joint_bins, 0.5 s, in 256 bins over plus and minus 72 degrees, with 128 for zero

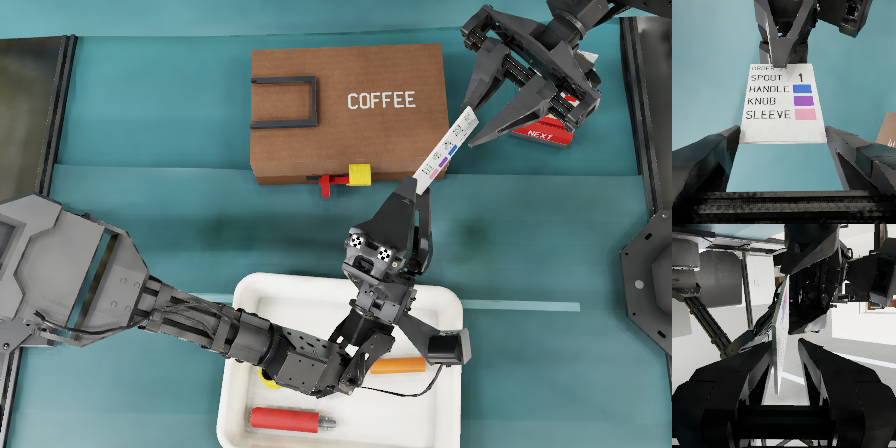R joints -53 -1 30 69 85 65, 120 -135 239, -65 68 -35, -74 -67 7, 16. L joints -14 44 -4 112 95 -53, 58 -80 205, 85 -40 34, 21 -33 -92, 63. Camera -159 -11 792, 30 3 -95, 2 -100 -2

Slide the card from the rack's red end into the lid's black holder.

117 128 123 122 141 129 61 135 117 134 117 129 137 81
